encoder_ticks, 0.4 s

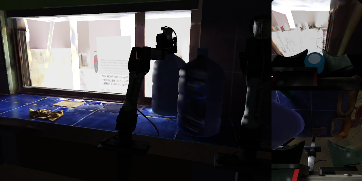R joints -11 85 111 -87 -5 -10, 275 -294 327, 49 -1 -87, 0 -100 1, 87. L joints -10 117 112 22 0 1, 623 148 446, 94 -16 30, -16 -99 -1, 58. Camera -852 -73 475, 93 30 -22, 31 -95 0
1928,3015,3313,1057,1997,1937,87,1940,3378,3321,2303,2048,2059,58

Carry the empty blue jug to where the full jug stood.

1928,3015,3313,1057,1997,1937,87,1942,3362,3308,2287,2045,2060,87
